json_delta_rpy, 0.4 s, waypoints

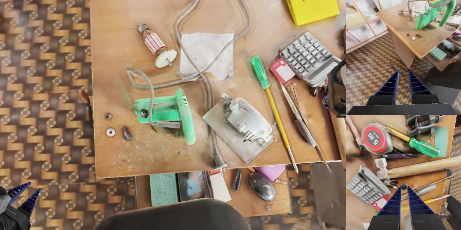R 307 -472 59, -1 -12 -99, -99 15 0, 18. L 209 298 92, 57 -51 -64, -66 -75 0, 28. Camera 172 -39 1012, 17 -3 -99, -17 -99 0

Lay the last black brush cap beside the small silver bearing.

{"right": {"position": {"x": 6.3, "y": 101.5, "z": 76.1}, "rotation": {"roll": -0.9, "pitch": -1.0, "yaw": 24.8}, "grip": 0.00}, "left": {"position": {"x": -0.1, "y": 0.0, "z": 0.0}, "grip": 0.28}}
